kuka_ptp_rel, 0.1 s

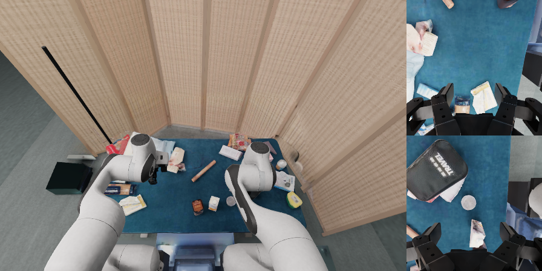R joints -1 -41 0 -155 -1 112 45, 321 -257 311, -2 -1 -100, -100 0 2, 85. L joints 0 -34 -7 -149 -3 117 35, 367 203 317, 3 3 -100, -100 -8 -3, 59. Camera -40 -28 1160, 63 -2 -78, -1 -100 2

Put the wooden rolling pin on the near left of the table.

L: PTP_REL {A1 -0.02, A2 2.15, A3 -1.26, A4 1.34, A5 -0.35, A6 0.80, A7 -2.61}
L: GRIP(59.0)
